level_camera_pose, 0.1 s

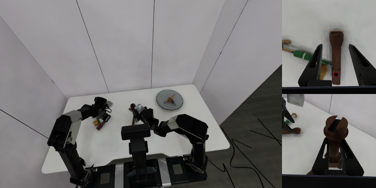R -69 655 448, -64 17 75, 73 -15 66, 22. L -284 759 455, 6 91 40, 83 17 -52, 51. Camera 809, -3 75 66, 100 3 0
R483664362436517575573485566022 L429690364506591540583517448051

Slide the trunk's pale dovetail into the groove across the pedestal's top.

R484667364437519576577498564000 L429690364506591541583518448052
